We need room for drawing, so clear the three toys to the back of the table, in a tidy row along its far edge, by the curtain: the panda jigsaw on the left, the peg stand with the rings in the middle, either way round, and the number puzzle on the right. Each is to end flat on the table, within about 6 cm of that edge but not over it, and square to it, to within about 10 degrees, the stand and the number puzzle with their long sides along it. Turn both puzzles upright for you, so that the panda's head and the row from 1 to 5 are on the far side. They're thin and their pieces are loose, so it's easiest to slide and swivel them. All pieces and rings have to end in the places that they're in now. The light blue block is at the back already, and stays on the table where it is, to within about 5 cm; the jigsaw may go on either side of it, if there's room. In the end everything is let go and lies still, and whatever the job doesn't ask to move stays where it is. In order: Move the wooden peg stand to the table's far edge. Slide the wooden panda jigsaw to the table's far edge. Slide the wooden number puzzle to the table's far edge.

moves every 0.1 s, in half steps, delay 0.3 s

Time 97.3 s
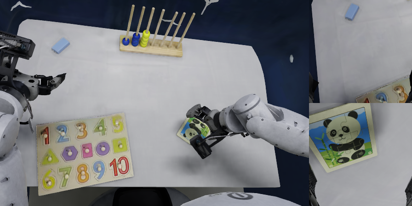C567 R579699303474596513431472567117e661619257 L454655327514556581598503482121e465651205

R509506487504490498500
R507504486504490498500e505472510
R507504488504492498500e505468514
R509502491504490496500
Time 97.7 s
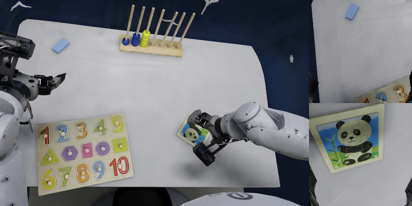C567 R581701300475596515425471559117e663615258 L454655327514556581598503482121e465651205

R507504492504490498500
R502502494
Re499486510
Re497486510
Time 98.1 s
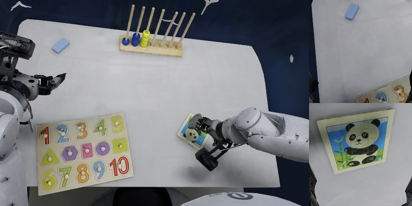C567 R582702298475596516421471554117e664611259 L454655327514556581598503482121e465651205

R500496504
R498496502
R496498500
hold
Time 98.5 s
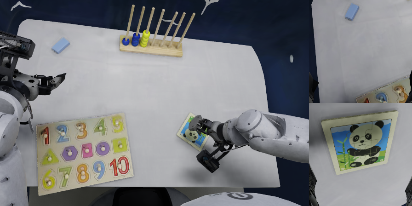C567 R583703297475596516420471553117e664609260 L454655327514556581598503482121e465651205

hold
hold
hold
hold
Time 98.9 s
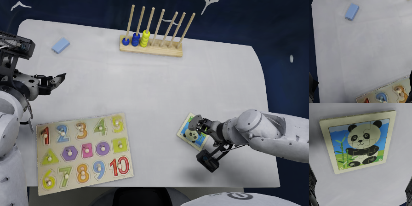C567 R582702297475595516420470553117e664610260 L454655327514556581598503482121e465651205

hold
R500514500
R500526500
R504530496
R504526496
R502522498e491492515
R502514498e491488517
R506510504
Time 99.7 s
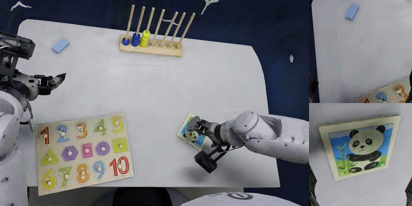C567 R582706297474595516420470552117e663610261 L454655327514556581598503482121e465651205

R506512504
R504516502
R502518500
R502512500
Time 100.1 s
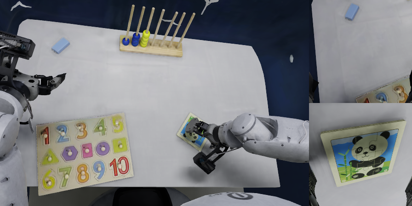C567 R582709297474595516420470553117e662610262 L454655327514556581598503482121e465651205

R504506500e495494508
R504502500e497492508
R504500502
hold
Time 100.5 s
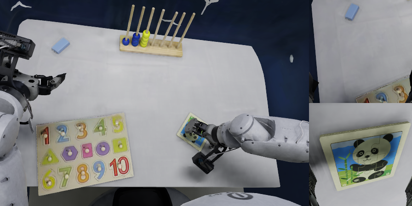C567 R582711297474595516420470553117e661610263 L454655327514556581598503482121e465651205

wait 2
R500504500
R500506500
R502504500
hold
R502504500
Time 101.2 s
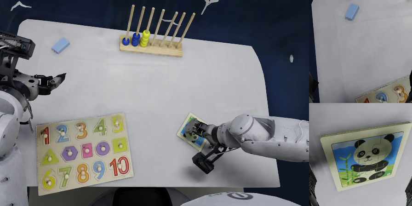C567 R582711297475595516420470553117e661609264 L454655327514556581598503482121e465651205

R502504500
R502504500
R504504500
R504504500
R504504500
R504500500
R502496502
R487496513
R472496524
R463498533502510500500
R465498535502520498500
R463500533500520500500e462508529
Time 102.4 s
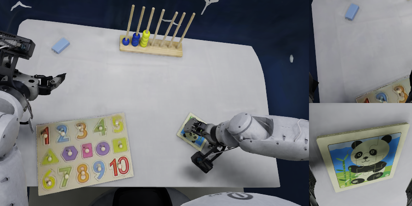C567 R580711298475596515420471553118e659610265 L454655327514556581598503482121e465651205

R463500533500520502500e462504531
R471500542502520498500
R471500542500520498500
R469498542500520500500
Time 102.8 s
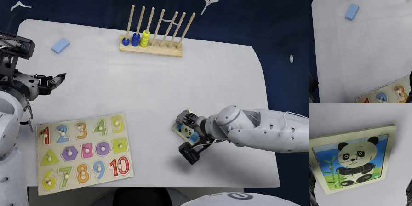C567 R573711305477596519428470563118e652613270 L454655327514556581598503482121e465651205

R473500542502520502500
R475500542502520502500
R477502540500522500500
R477500544500522500500
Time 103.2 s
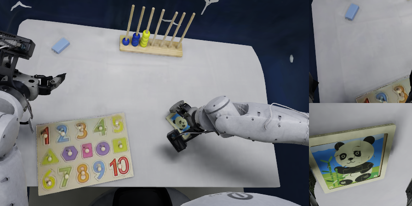C567 R567711313481596522438471572118e645615275 L454655327514556581598503482121e465651205

R479500545500520500500
R482500547500520500500
R482500547500522500500
R484500547500522500500
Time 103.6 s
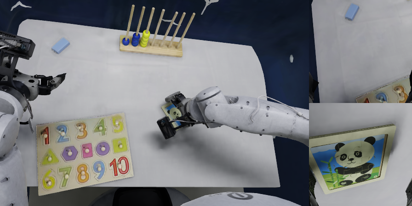C567 R563711322484596525450470581118e638617277 L454655327514556581598503482121e465651205

R484500547500522500500
R491500541500518500500
R493500534500514500500
R499496512500508500500
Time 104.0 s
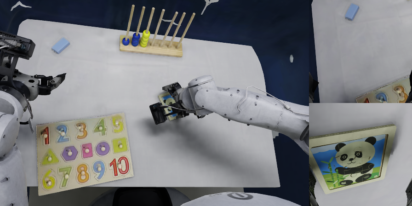C567 R559711331488596527463471588118e630619279 L454655327514556581598503482121e465651205

R502492494
R503470490
R502448498
R500458504504484502500
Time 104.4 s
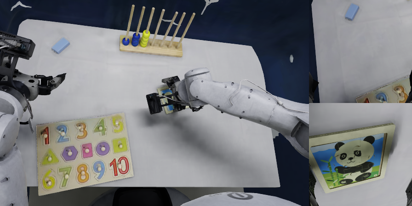C567 R558710336490596528470471591118e626619280 L454655327514556581598503482121e465651205

R504480504506466502500e528488496
R512496499504462500500
R510496499502464500500
R510496501504462500500
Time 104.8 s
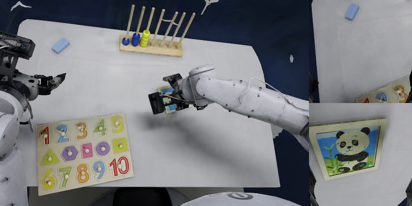C567 R558704335487595528462469587118e630616281 L454655327514556581598503482121e465651205

R512494503504462502500
R514496501502464502500
R512494501502464502500e509454513
R514496501504462500500e505450514
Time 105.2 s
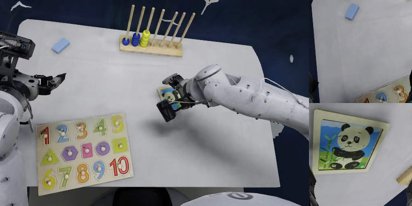C567 R559703335478594525440466572118e634613280 L454655327514556581598503482121e465651205

R517494507506462500500
R516494505504464502500
R518496505502464500500
R516496507502462500500
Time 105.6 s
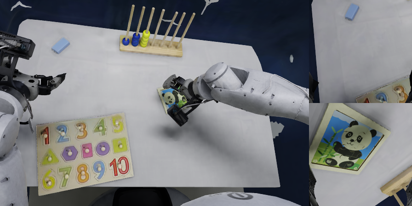C567 R560702334469593519423464552118e637606282 L454655327514556581598503482121e465651205

R512494507502462502500
R514494505502464502500
R514496505502464502500
R512496505502462502500
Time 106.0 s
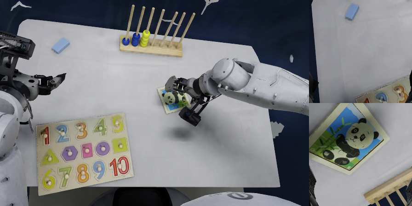C567 R562702334463592511412461528118e636601283 L454655327514556581598503482121e465651205

R512496505502462502500
R514496505502464502500
R514496505502464502500
R512496505500464502500
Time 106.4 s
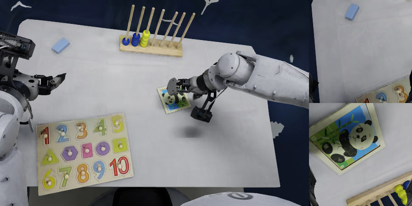C567 R564701333458591500409458502118e633598285 L454655327514556581598503482121e465651205

R512496505500464502500
R508500505500480500500
R506504502
R500502500
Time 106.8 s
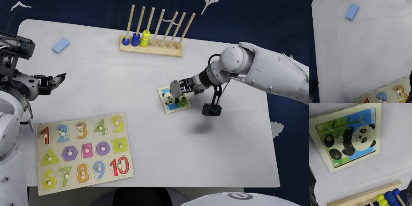C567 R566700334457589486415455474118e629598286 L454655327514556581598503482121e465651205

hold
hold
hold
hold
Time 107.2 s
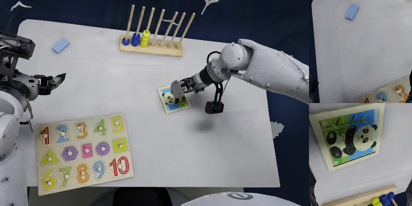C567 R566700334458590486415456472118e627599287 L454655327514556581598503482121e465651205

R506500498497498512500
R510498497492498525500
R518520501492502521500
R514538503495504514500
R504538498498502506500
R500528500
R480512495
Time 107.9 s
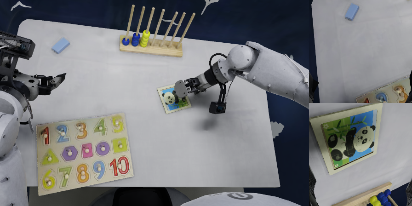C567 R568702334447583482422444473118e629603285 L454655327514556581598503482121e465651205

R465504489
R451498484498506500500
R445498486498512500500
R443498484500512502500
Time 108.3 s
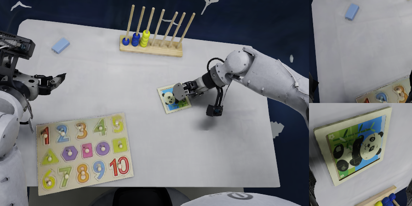C567 R567707333446582482422443474118e626608285 L454655327514556581598503482121e465651205

R443498486500514502500
R445498488500514502500
R500500500500500500500
R500500500
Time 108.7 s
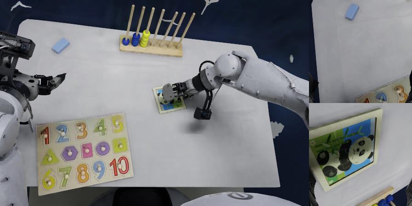C567 R558706331445582485420443480118e625607285 L454655327514556581598503482121e465651205

R490498495
hold
hold
hold
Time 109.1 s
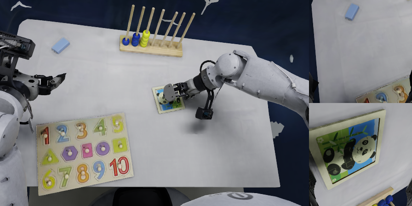C567 R559706331445582485421443480118e626607285 L454655327514556581598503482121e465651205

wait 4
R498498504500502502500
R494496504
R476500500500508502500
R458502497500514502500
R445500488500514502500
R445500488500514500500
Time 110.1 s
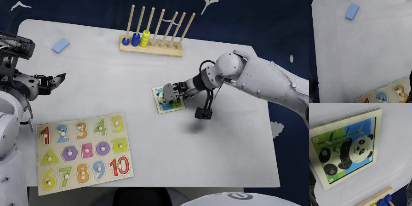C567 R558706332444581486421442481118e626607285 L454655327514556581598503482121e465651205

R445500490500514500500
R444500494500514502500
R444500494498512502500
R446500494498512502500
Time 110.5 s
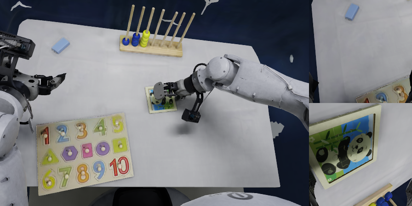C567 R548706331442582493419442491118e624607286 L454655327514556581598503482121e465651205

R444500498500514500500
R446502498500514500500
R442500498500514502500
R446502502500514502500
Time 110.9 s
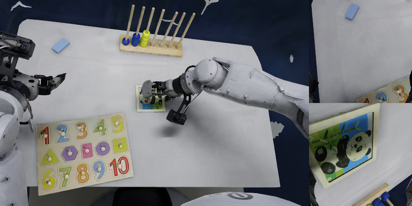C567 R538706332442581500419442500118e620609286 L454655327514556581598503482121e465651205

R447500506500514500500
R449500508500516500500
R447500510500516502500
R449502510498514500500
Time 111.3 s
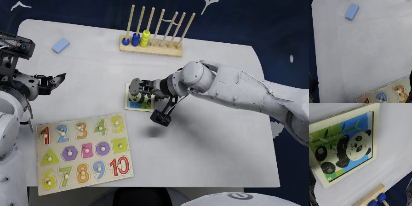C567 R527706332442581506419442509118e615611286 L454655327514556581598503482121e465651205

R449502512500514500500
R449500514500516502500e455524487
R451504514500516500500
R449504516500516500500
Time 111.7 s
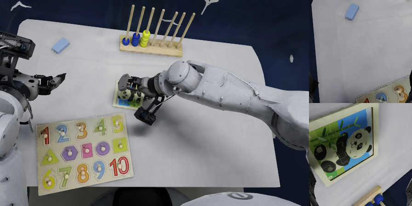C567 R517705335443581513421442518118e607614285 L454655327514556581598503482121e465651205

R457504511504512500500
R467504508508510499500
R490500501504506498500
R503496492
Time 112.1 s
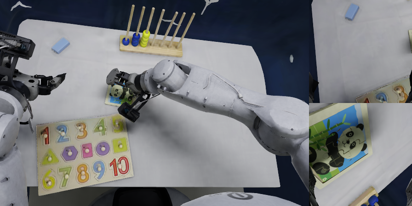C567 R506705339445581521424441526118e597617282 L454655327514556581598503482121e465651205

R508470497
R504446500
R525448494500504500500
R551466486500510498500
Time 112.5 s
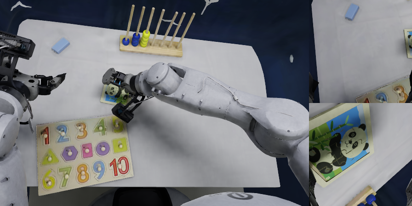C567 R506705339446581524424441527118e597617282 L454655327514556581598503482121e465651205

R568478479498512496500
R539484483498506498500
R539486485498506500500
R556486482498512498500
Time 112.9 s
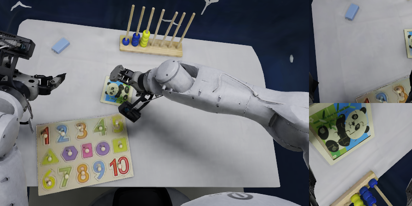C567 R513697337449582527424443532118e608614285 L454655327514556581598503482121e465651205

R570486479498514496500
R541492483498508498500
R542496481496506500500
R558496478496510498500
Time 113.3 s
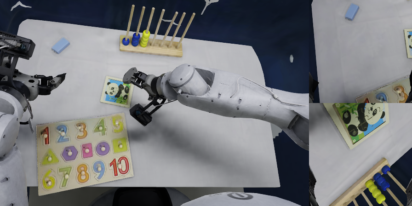C567 R526693334454583530426445539118e621613284 L454655327514556581598503482121e465651205

R572498477496514496500
R541498483498508498500
R541500483498508500500
R558498478498512498500
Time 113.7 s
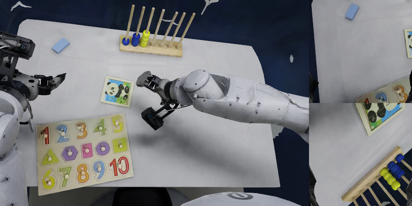C567 R537692330458585531428447545118e632613281 L454655327514556581598503482121e465651205

R572502475496514496500
R542500481496508498500e533486488
R543500483496508500500e533484488
R559498482498510498500
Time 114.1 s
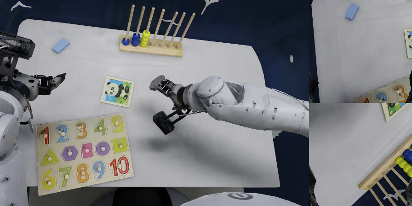C567 R546692327461586533430449550118e640613278 L454655327514556581598503482121e465651205

R574500480498514496500
R543500483498508498500
R543502483496508500500 L516514503494500506500
R558502478496512498500 L534530505487500511500
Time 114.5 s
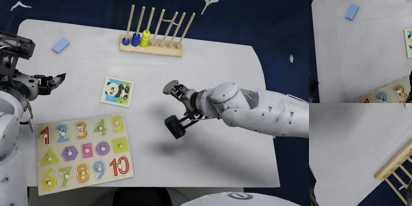C567 R557691323465587534434451557118e648610274 L454655327514556581598503482121e465651205

R572502477496514496500 L548532508485502511500
R543502483498508500500 L534520507490502505500
R545502483498510500500 L532518506491502507500
R558502478496512498500 L536530505487500511500
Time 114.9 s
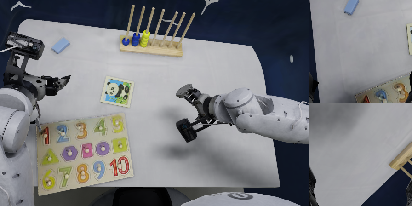C567 R570691319470589535438454563118e657609268 L458660327509563577598507482121e466651207

R572504475494514498500 L548536508485502511500
R545502483496508498500 L532522506489502507500e491496515
R545502483496508498500 L532520506489500507500e489496517
R558502478496512498500 L534528505487498511500
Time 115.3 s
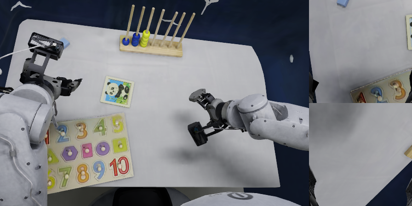C567 R579691317473589536442455568118e663607263 L464664328505569572598512481121e466651210

R574504478496516498500 L548534508485500511500
R545502483498508500500 L534522507489502507500
R546502481496508500500 L534522507491502507500
R558502478496512498500 L534530505487498511500
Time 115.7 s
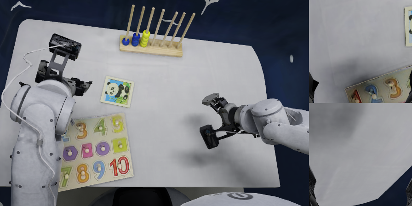C567 R591691313477591536447458574118e669604256 L470670329499576565597517481121e466651214

R572504475496514498500 L548536506483498511500e509498537
R545504483496510500500 L532520506491500507500e500496528
R545502483496510500500 L530520506491500509500
R558500480496512498500 L534530507487496511500
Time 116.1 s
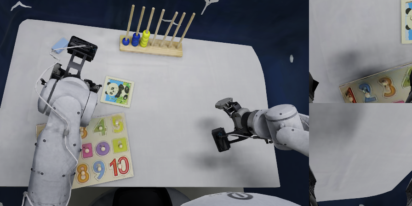C567 R602691310481591535452460578118e674601248 L477676330493581558596522480121e469651219

R574502478496514498500 L548534508485498511500
R545502483496508500500 L532520506491500507500
R547502484496510498500 L532520506491500507500
R558502478496512500500 L534530507487496511500
